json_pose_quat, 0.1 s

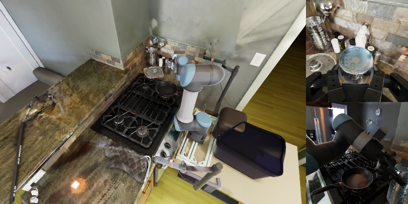R 411 -460 245, 39 -71 -58, -87 -49 1, 53. Camera 33 706 1072, 31 -57 -76, -88 -47 0
{"arm": {"position": [0.411, -0.460, 0.245], "rotation": [0.234, 0.767, -0.450, 0.393], "gripper": 0.053}}

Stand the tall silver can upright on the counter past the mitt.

{"arm": {"position": [0.509, -0.371, 0.237], "rotation": [0.175, 0.830, -0.335, 0.411], "gripper": 0.013}}
